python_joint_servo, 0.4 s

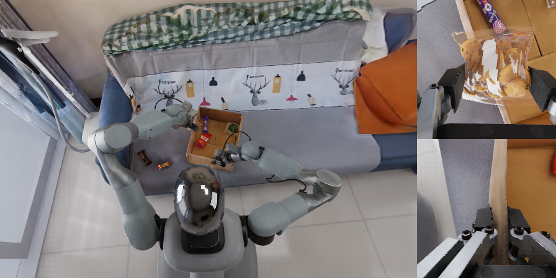R joints 6 29 -55 114 52 -32 -29, 396 -38 91, 12 67 -73, 98 -22 -4, 11. L joints -70 -72 116 -90 -139 32 -5, 587 59 177, 31 -22 -92, -58 -81 0, 61. Camera -84 -27 1313, 46 0 -89, -3 -100 -1
right.servo_j([0.110, 0.500, -0.954, 1.985, 0.900, -0.566, -0.511])
right.gripper.move(0.011)
left.servo_j([-1.218, -1.256, 2.032, -1.577, -2.433, 0.564, -0.080])
left.gripper.move(0.061)

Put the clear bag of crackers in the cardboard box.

right.servo_j([0.191, 0.583, -1.004, 1.850, 0.773, -0.453, -0.766])
right.gripper.move(0.000)
left.servo_j([-1.128, -1.364, 1.995, -1.529, -2.428, 0.517, -0.083])
left.gripper.move(0.050)
